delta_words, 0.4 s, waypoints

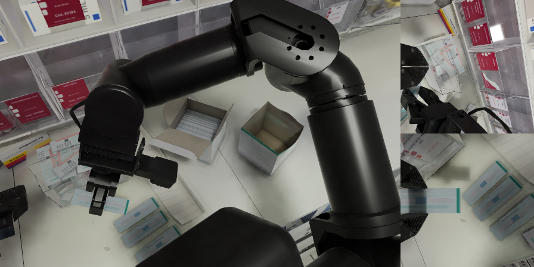R -220 635 290, -34 94 -1, -6 -4 -100, 36. L -294 460 218, -1 61 80, 100 0 1, 0. Camera 796, 1 79 61, 100 -1 0

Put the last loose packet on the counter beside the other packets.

R left 17 down 23 near 39 tipnear 4 cw 12 tipleft 1 close 11 L right 0
